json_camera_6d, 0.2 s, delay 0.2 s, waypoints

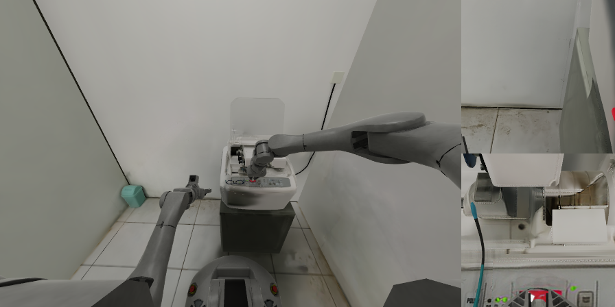R 142 156 833, 1 50 87, 100 2 -3, 11. L -194 241 865, 2 18 98, 100 0 -2, 119. Base. Camera 1452, 1 -86 -51
{"right": {"position": [0.142, 0.156, 0.833], "rotation": [0.031, -0.868, 0.495, 0.999, 0.020, -0.026], "gripper": 0.011}, "left": {"position": [-0.194, 0.241, 0.865], "rotation": [0.001, -0.983, 0.184, 1.000, -0.002, -0.017], "gripper": 0.119}, "base": [0.000, 0.000, 0.000]}

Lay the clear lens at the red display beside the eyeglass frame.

{"right": {"position": [0.143, 0.167, 0.836], "rotation": [0.034, -0.873, 0.487, 0.999, 0.021, -0.033], "gripper": 0.006}, "left": {"position": [-0.194, 0.242, 0.865], "rotation": [0.001, -0.983, 0.184, 1.000, -0.002, -0.017], "gripper": 0.119}, "base": [-0.001, 0.000, 0.001]}
